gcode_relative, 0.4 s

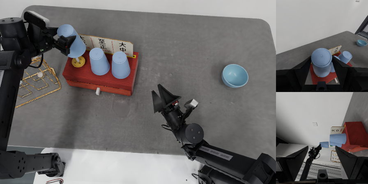R 273 -75 234, 81 56 20, 15 14 -98, 89. L 434 253 315, 77 -44 -46, -48 -88 4, 61. Camera -1 -8 876, 38 0 -92, 5 -100 2

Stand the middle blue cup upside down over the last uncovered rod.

T1 G91 G1 X0.0 Y0.0 Z0.0 A0.0 B0.0 C0.0 S90.1
T2 G91 G1 X1.9 Y5.4 Z-23.0 A1.5 B-0.3 C0.1 S43.5
